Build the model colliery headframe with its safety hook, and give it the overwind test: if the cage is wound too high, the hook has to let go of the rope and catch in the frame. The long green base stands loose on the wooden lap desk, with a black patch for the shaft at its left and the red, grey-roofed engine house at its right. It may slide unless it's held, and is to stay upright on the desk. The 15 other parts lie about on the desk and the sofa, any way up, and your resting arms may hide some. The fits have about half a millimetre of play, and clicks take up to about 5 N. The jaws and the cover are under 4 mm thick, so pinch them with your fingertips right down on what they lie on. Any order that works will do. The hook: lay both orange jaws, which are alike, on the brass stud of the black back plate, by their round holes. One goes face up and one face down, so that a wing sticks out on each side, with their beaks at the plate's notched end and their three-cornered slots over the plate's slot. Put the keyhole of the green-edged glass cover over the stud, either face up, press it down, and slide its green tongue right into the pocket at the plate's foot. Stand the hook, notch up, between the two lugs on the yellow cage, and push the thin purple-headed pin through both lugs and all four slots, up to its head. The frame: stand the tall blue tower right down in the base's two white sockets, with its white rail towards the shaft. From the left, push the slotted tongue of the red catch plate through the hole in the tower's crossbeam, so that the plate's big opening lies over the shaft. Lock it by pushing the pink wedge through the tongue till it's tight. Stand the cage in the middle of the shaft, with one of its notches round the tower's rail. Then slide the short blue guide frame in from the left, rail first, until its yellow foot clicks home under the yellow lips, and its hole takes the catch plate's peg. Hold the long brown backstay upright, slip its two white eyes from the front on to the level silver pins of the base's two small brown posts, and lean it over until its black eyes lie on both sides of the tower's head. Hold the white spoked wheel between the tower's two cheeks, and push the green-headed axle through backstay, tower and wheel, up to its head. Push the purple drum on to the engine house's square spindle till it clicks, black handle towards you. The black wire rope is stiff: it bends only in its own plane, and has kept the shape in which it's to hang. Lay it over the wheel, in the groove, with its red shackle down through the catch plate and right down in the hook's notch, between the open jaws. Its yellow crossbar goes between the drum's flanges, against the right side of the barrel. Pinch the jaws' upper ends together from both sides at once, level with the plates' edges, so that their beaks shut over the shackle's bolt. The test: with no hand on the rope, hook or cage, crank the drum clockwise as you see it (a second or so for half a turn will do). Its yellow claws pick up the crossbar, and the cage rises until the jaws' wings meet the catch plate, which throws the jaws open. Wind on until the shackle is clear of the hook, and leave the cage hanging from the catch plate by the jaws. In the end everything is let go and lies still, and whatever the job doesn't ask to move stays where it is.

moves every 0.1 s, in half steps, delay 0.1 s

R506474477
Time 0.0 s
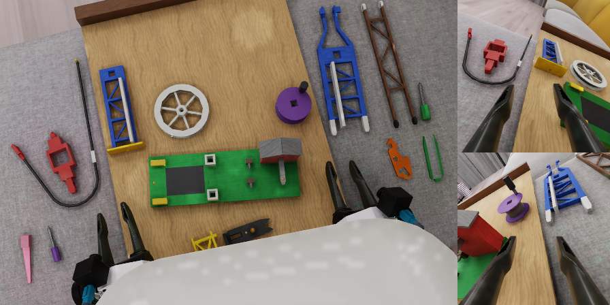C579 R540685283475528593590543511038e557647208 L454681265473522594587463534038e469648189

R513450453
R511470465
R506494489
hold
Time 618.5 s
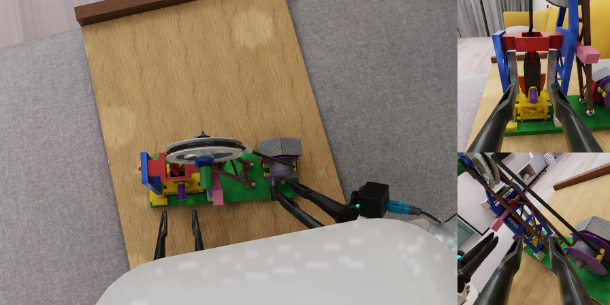C579 R516661269420515558556555562025e579624250 L481663262498500600600500502033e466646184

R501510492486512496500
R503514494481518495500
R503514492482516497500
R503514494486514498500
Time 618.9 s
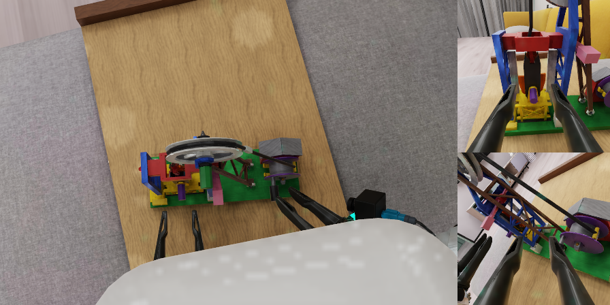C579 R516664268428524564563561548025e579626249 L481664262498500600600500502033e466646184

R503514494484514496500
R501512494484514498500
R501510496488512498500
R501510496490510499500
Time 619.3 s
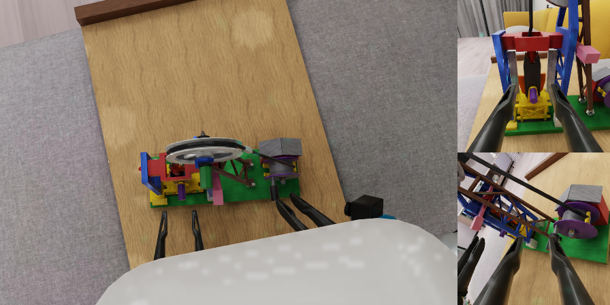C579 R516666267435533568569564535025e578628248 L481664262498500600600500502033e466646184

R500510498490510499500
R500510498490510497500
R502508498490508497500
R503506496492506499500
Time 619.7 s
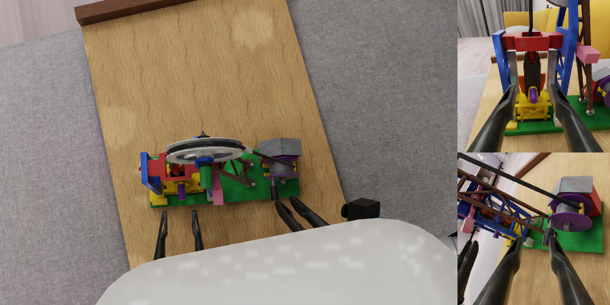C579 R516668266440538570572565526025e578630247 L481664262498500600600500502033e466646184

R502506498492506499500
R500506498494506499500
R500506498496506499500
R500506498494506497500
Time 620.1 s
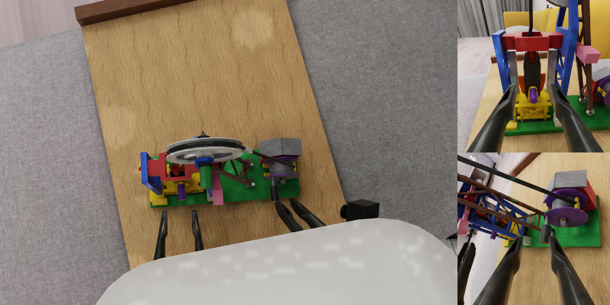C579 R517669266443542571573566520025e577631246 L481664262498500600600500502033e466646184

R502506498494506497500
R500506498494506499500
R500506498492506499500
R502506498494504499500
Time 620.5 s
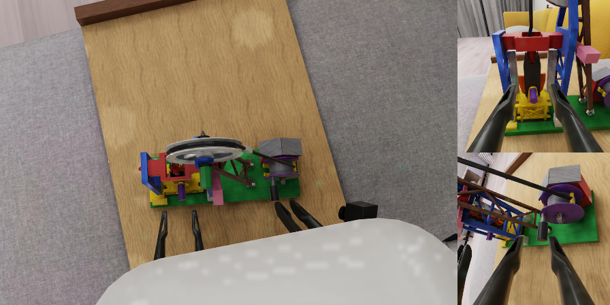C579 R517670266447545572574565514025e577632246 L481664262498500600600500502033e466646184

R502506498494504499500
R502506498494506497500
R500506498494506497500
R500506498494504499500
